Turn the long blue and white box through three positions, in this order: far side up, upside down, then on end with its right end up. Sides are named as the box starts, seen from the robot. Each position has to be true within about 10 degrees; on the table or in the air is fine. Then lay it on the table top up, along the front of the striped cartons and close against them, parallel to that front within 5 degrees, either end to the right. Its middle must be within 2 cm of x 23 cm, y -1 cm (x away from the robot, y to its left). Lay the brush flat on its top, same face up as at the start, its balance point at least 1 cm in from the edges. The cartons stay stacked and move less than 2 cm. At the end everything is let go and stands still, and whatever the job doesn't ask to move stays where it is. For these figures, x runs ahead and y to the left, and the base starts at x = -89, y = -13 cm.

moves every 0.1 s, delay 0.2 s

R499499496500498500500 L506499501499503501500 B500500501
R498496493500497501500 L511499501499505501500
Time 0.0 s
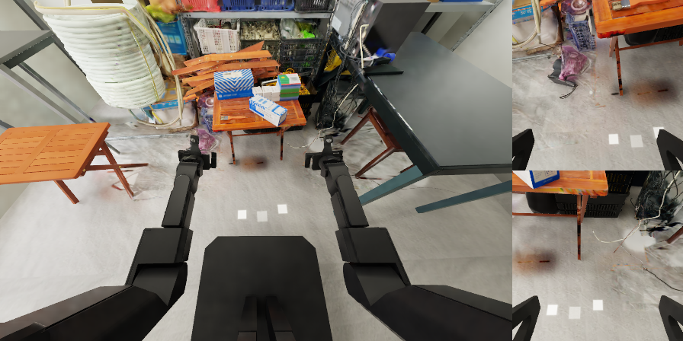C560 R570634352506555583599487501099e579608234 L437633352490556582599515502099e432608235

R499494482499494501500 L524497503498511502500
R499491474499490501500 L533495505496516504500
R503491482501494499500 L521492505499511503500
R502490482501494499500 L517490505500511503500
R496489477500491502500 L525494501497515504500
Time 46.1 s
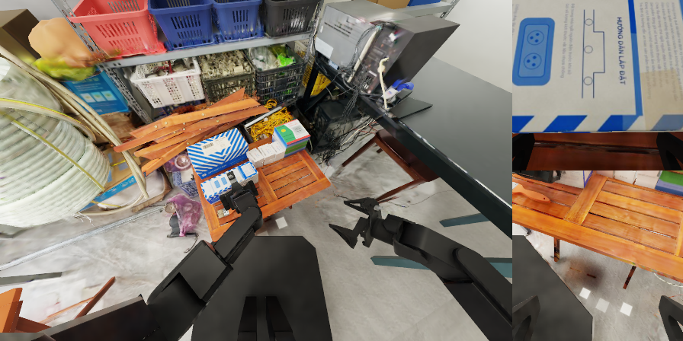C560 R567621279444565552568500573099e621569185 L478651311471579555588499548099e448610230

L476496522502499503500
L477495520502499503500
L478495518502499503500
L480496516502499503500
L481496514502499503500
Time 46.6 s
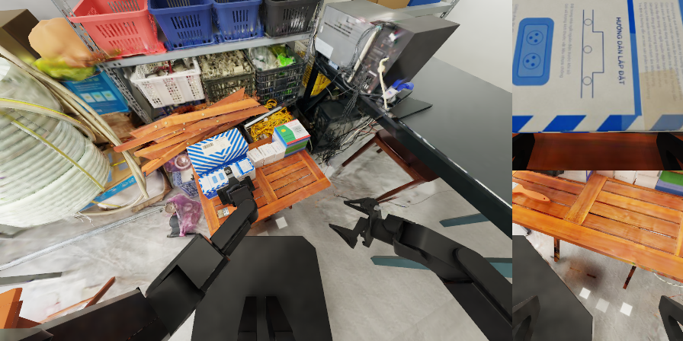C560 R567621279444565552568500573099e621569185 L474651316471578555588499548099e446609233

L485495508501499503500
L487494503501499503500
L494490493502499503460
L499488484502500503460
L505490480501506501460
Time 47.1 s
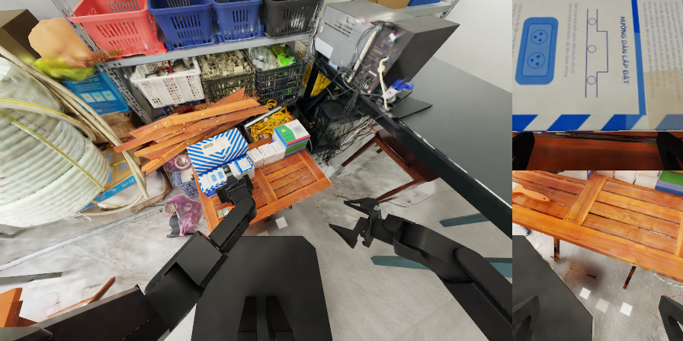C560 R567621279444565552568500573099e621569185 L473650317469578555587500549092e445609234

L505492480500510501473
L497491488499514502489
L496492494498518502500
L493491497499520503500
L493492496499520503500
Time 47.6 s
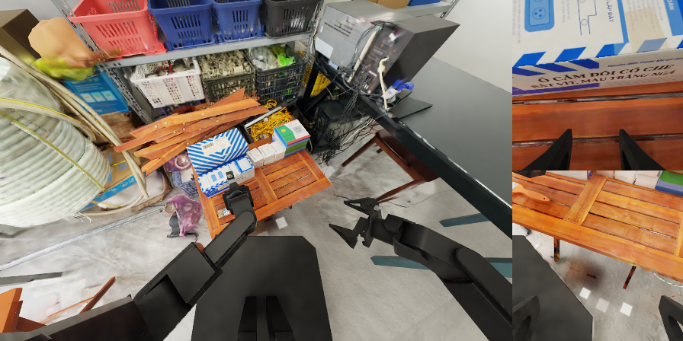C560 R567621279444565552568500573099e621569185 L477649308476579556592502538037e441609230

L495493495498520502500
L496492495498520502500
L495491496498519502500e467487503
L495490498498519501500e468485505
L496490498498519501500
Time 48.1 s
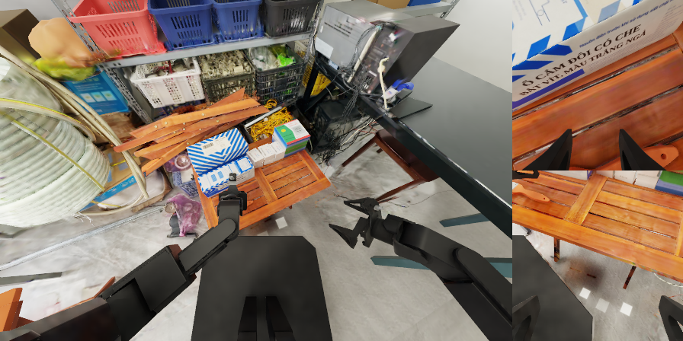C560 R567621279444565552568500573099e621569185 L477648304495583556600507499037e423604231

L492490499499520503500
L495490500499520502500
L495489500499519502500
L495490500498520502500
L495490500498520502500
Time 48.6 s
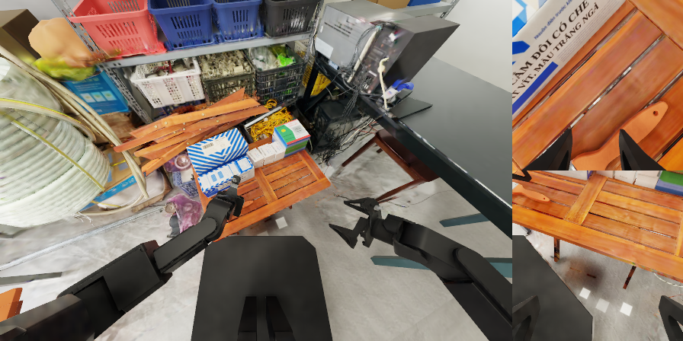C560 R567621279444565552568500573099e621569185 L478647300513587548593506464037e410597234

L493490501499519503500
L495491499498519502500
L495491498498520502500
L493492499499520503500
L493492499499519503500
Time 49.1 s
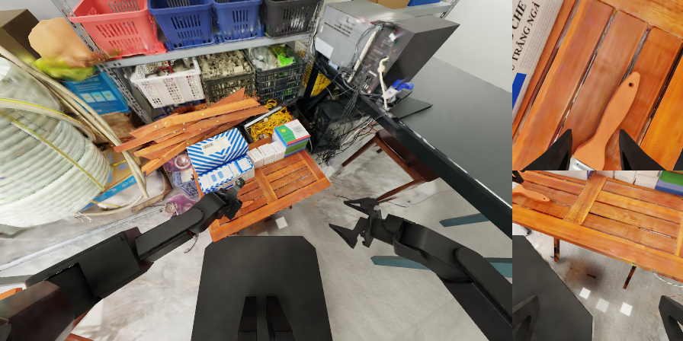C560 R567621279444565552568500573099e621569185 L480646296527590534574503433037e401589242

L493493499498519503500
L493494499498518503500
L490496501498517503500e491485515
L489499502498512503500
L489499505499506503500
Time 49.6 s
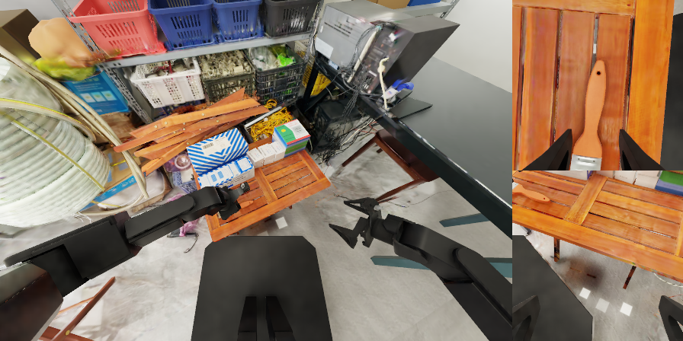C560 R567621279444565552568500573099e621569185 L482643292535592518545500411037e396582250

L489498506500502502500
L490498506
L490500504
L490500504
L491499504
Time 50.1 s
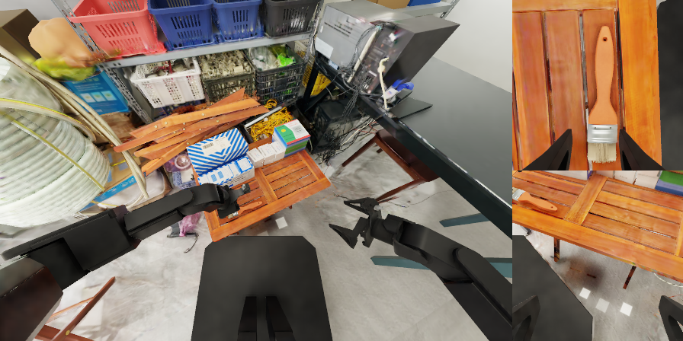C560 R567621279444565552568500573099e621569185 L481643292536592513537499407037e395580252

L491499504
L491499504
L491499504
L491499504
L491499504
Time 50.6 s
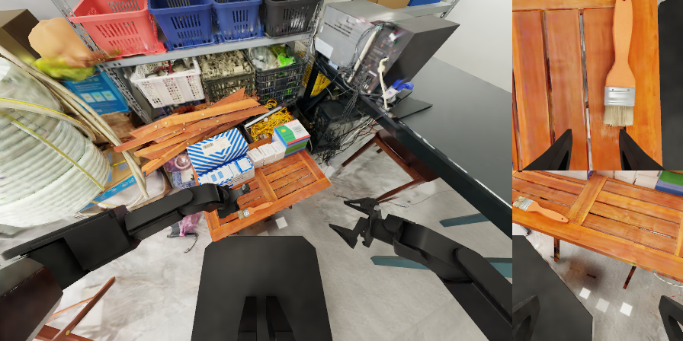C560 R567621279444565552568500573099e621569185 L481643292536592513537499407037e395580252

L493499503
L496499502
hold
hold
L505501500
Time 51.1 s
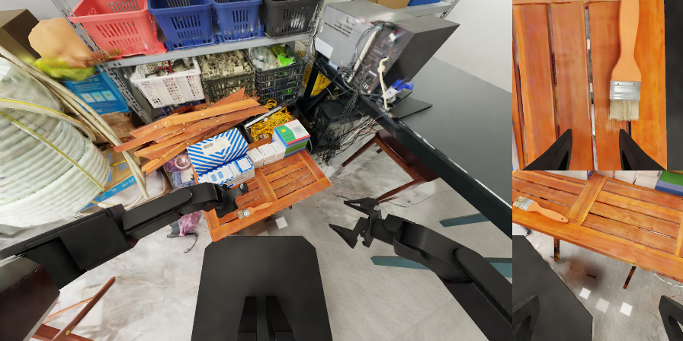C560 R567621279444565552568500573099e621569185 L479643293534593514538500407037e395580253

L511503500
L526505500501501500500
L541507500
L541504498500503497500
L537506499
L531508502
L532507500
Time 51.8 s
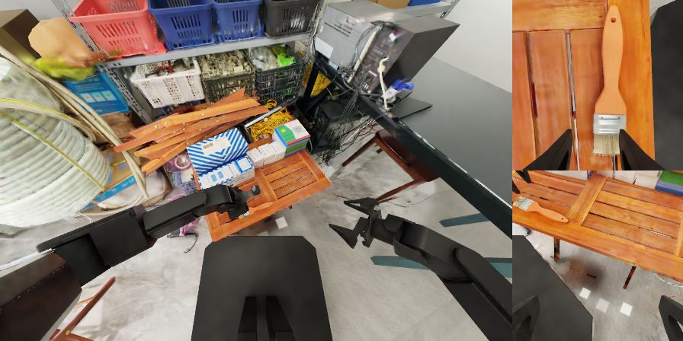C560 R567621279444565552568500573099e621569185 L489646292534593513537499407037e403585255

L528508499
L517511500
L512512500
L511509499
L510508499
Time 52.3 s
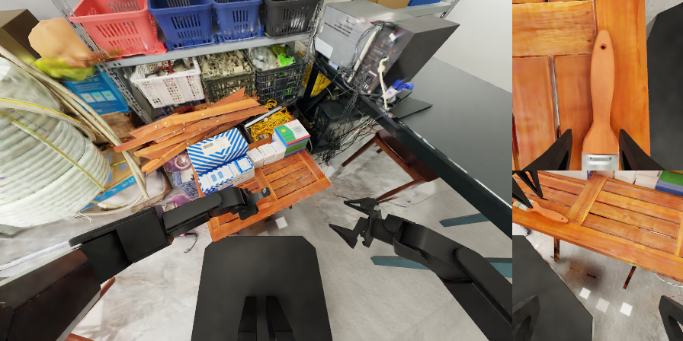C560 R567621279444565552568500573099e621569185 L498652292533593513536500407037e410590257

L508508498
L507508498
L508505497
L509505497
L509506497
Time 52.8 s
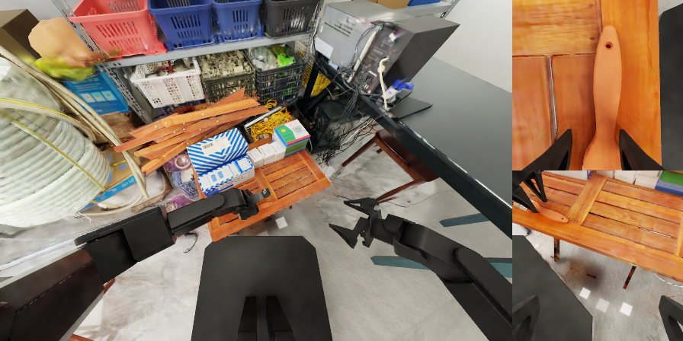C560 R567621279444565552568500573099e621569185 L498656293533593513537500407037e412591258

L509505496
L508502496
L508502496
L508502496
L508502496
L508502496
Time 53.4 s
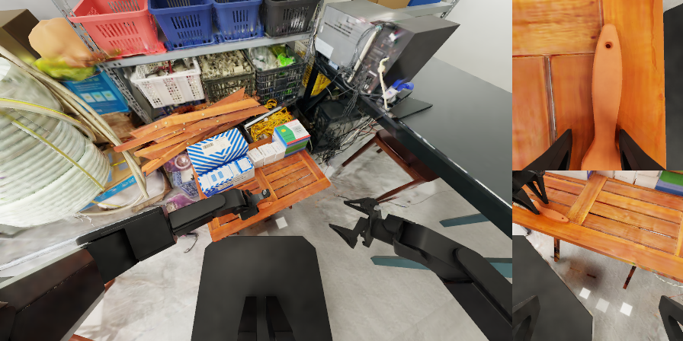C560 R567621279444565552568500573099e621569185 L498657293533593514537500407037e412591258

L508502496
L508502496
L507502496
L507502496
L507502496
L507502495
L507502496
L507502495500501500494
L507502495500501500494
L507502496500501499488
L506502497500500499488
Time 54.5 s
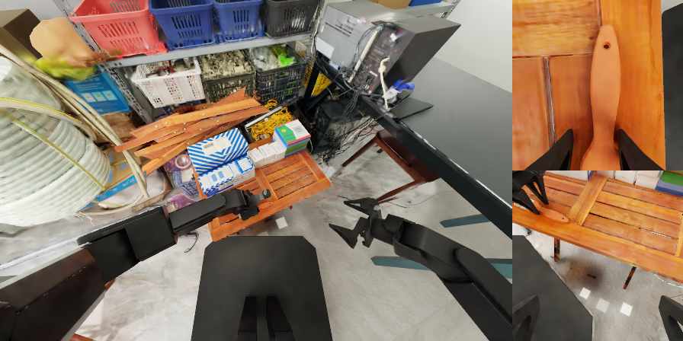C560 R567621279444565552568500573099e621569185 L499657293533593514536501407034e412591258

L504502498500500500488
L503502498500500500488
L503502498500500500494
L503502498500500500494
L503502498500500500494
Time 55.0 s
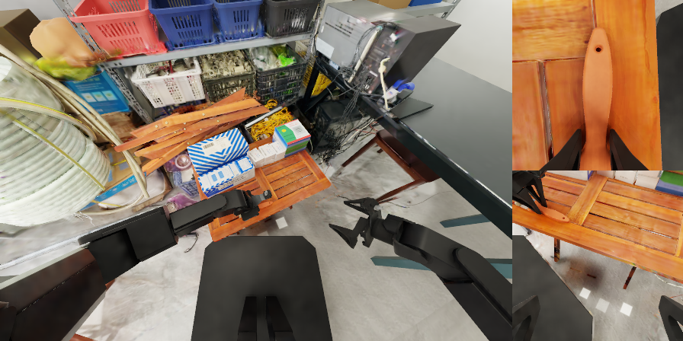C560 R567621279444565552568500573099e621569185 L499657293534593513535501406022e413591258

L503502498499500500504
L503502498
L503502498
L503502499
L503502499
L503502499
L503502499
L503502499
L503502499
L503502499
L503502499
L503502499
L503496499
L503491499
L503477500
L502464502501499499500
L498457512503498497500
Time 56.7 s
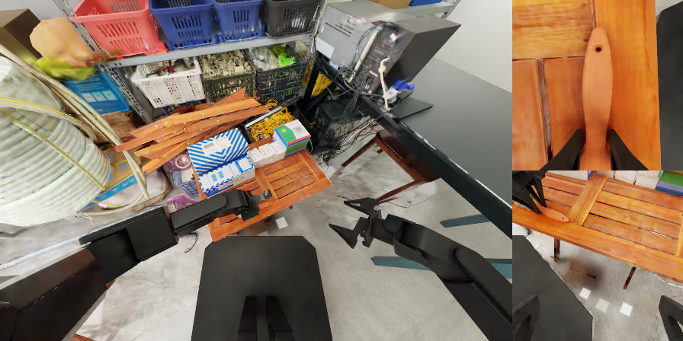C560 R567621279444565552568500573099e621569185 L499657292533594512535500406022e413591258

L488458521502497497500
L476461532503494499500
L473461536504493499500
L473463534503494499500
L473464534503494499500
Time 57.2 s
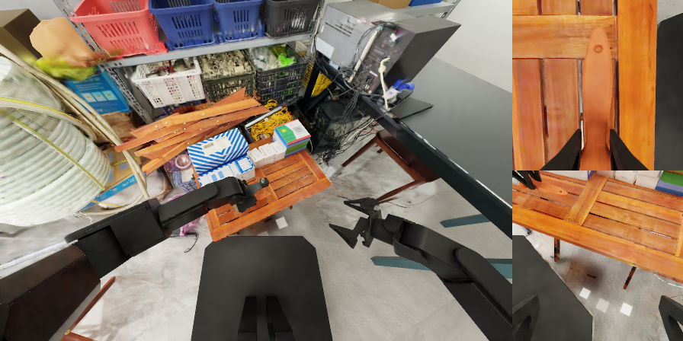C560 R567621279444565552568500573099e621569185 L495642299533594513542498409022e408587260

L473472534503495500500
L473480532503497500500
L481489520
L476496521
L477499520
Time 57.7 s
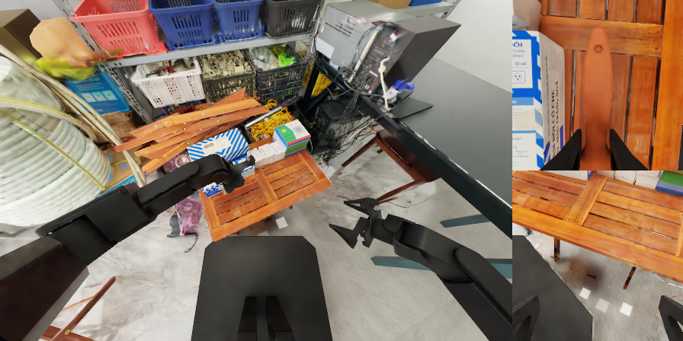C560 R567621279444565552568500573099e621569185 L485631311533593517547499412022e402580263

L475498524
L477497521
L483497516
L484497514
L485496513
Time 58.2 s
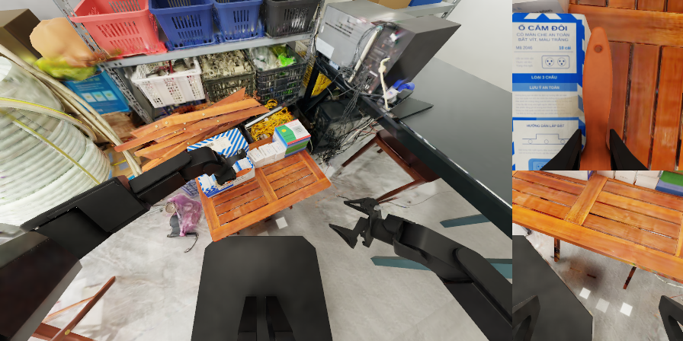C560 R567621279444565552568500573099e621569185 L476632319532593517548499412022e398576265

L486496512
L489495510
L489495510
L489494510
L488494511
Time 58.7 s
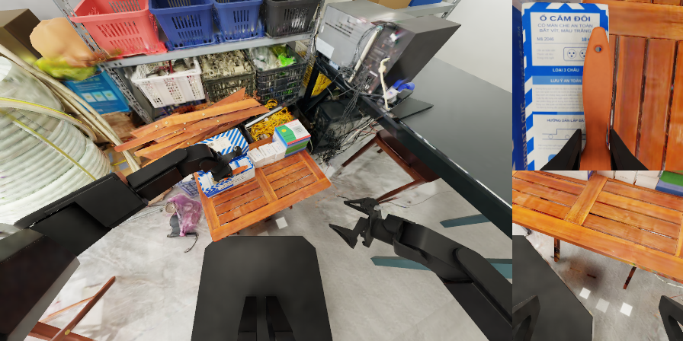C560 R567621279444565552568500573099e621569185 L473633323532593517548500412022e398574266

L489494509e497498498
L492495506e497499497
L495496504
L498498499
L498498499
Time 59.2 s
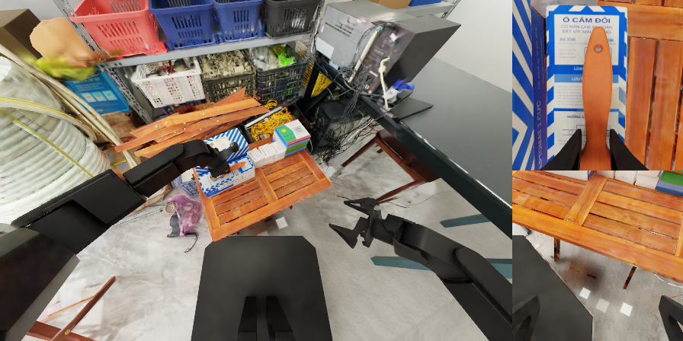C560 R567621279444565552568500573099e621569185 L470632326532593518549500413022e397573266

L498498499
L498498499
L498499499
L498498499
L498498499
L498498499
L498498499
L498498499
L498498499
L498500499
L498502500
L499507500
L498511501
L497514501
L499515501
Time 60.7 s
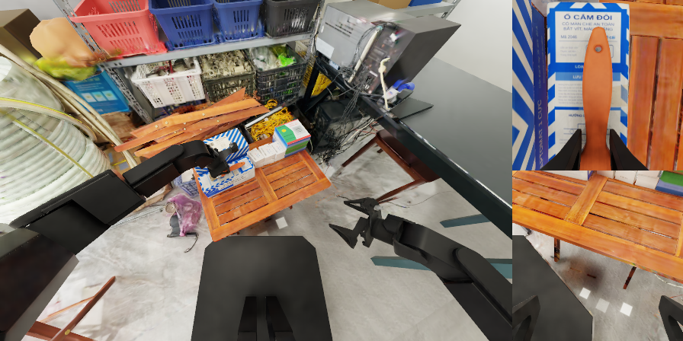C560 R567621279444565552568500573099e621569185 L470632326532593519549501413022e397573266

L501512500
L503510498
L506505498499501499514
L507503498499501499512
L507502499500501499508
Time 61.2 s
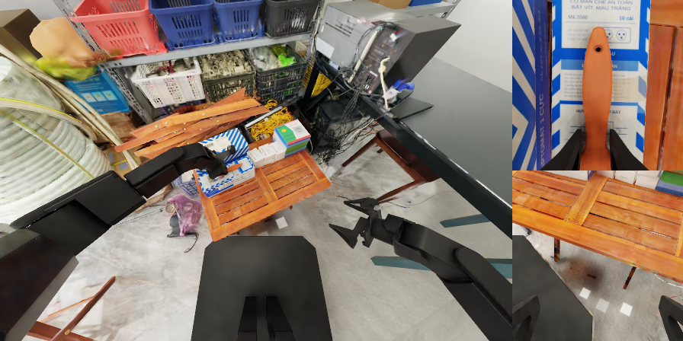C560 R567621279444565552568500573099e621569185 L466637327531593519550501413023e397574266

L508502499
L507502498
L507502498
L507497498
L507491498
L508477497
L510463497
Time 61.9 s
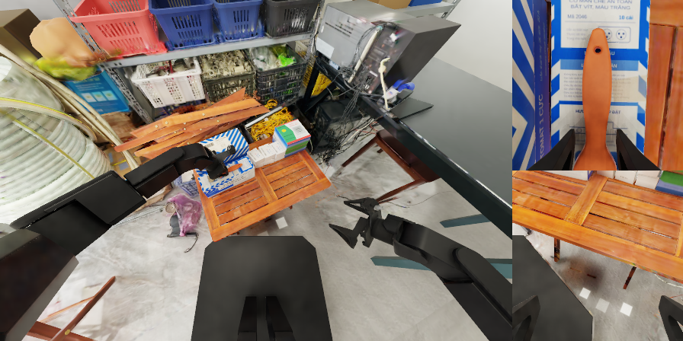C560 R567621279444565552568500573099e621569185 L466637327531593519550501413033e397573266

L509451498
L507444499503501499500
L511437495503502499540
L514434490503502498540
L513447492504502498540
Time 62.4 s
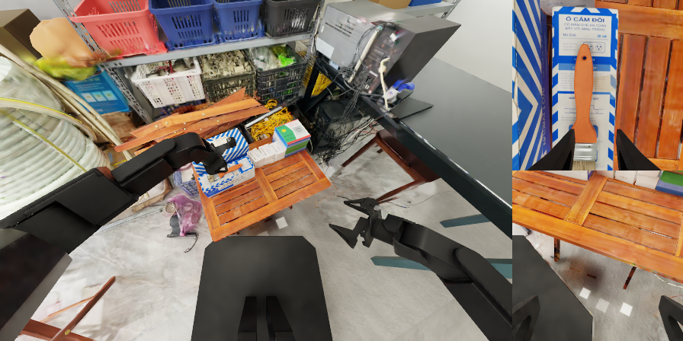C560 R567621279444565552568500573099e621569185 L469621323530594515550498414040e394571266

L510462495504503498534
L506480497502502499522e495485507
L502489501502501499509e495486506
L499494500
L501497499
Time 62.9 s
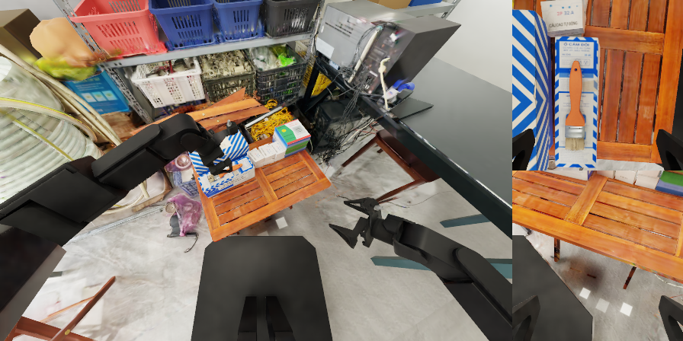C560 R567621279444565552568500573099e621569185 L472604320532593517550499413098e392566267

L502497499
L502497499
L502497499
L502497499
L502497500
L501497501
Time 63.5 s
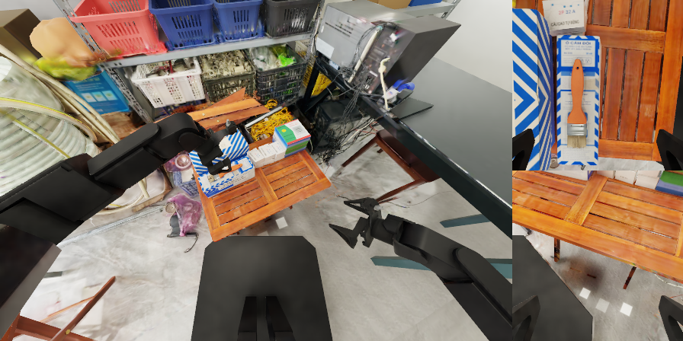C560 R567621279444565552568500573099e621569185 L472604320532593517549499413099e391565268

L501498501
hold
hold
hold
hold
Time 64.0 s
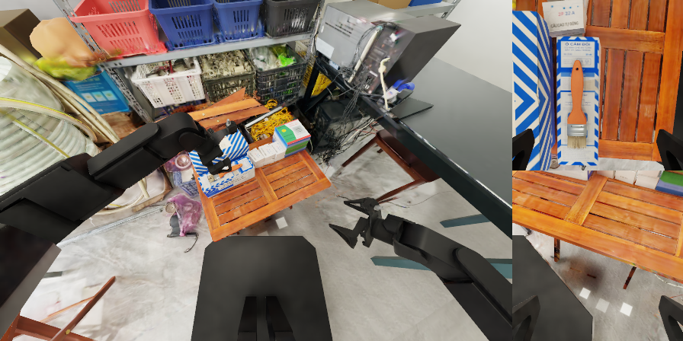C560 R567621279444565552568500573099e621569185 L472603320532593517549500413099e391564268

hold
hold
hold
hold
hold
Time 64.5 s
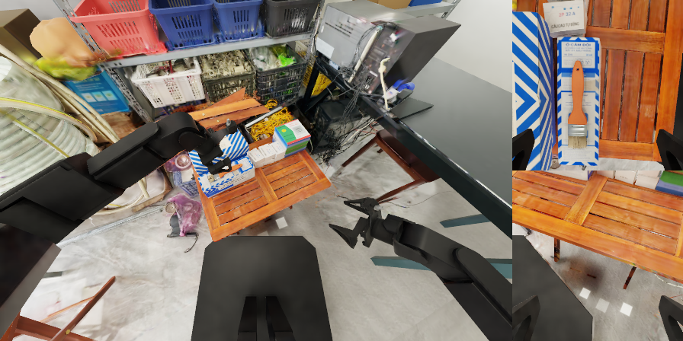C560 R567621279444565552568500573099e621569185 L472603320532593518549500413099e391564268

hold
hold
hold
hold
hold
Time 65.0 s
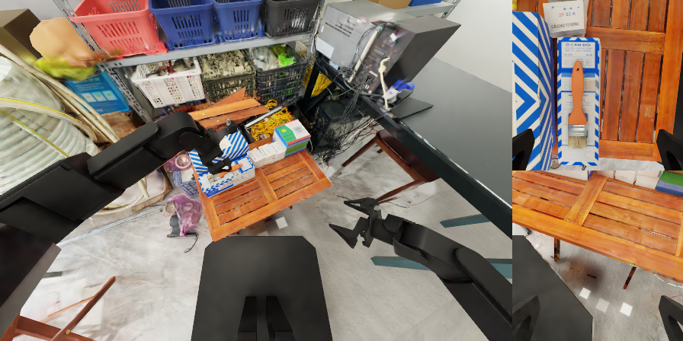C560 R567621279444565552568500573099e621569185 L472603320532593518549500413099e391564268

done
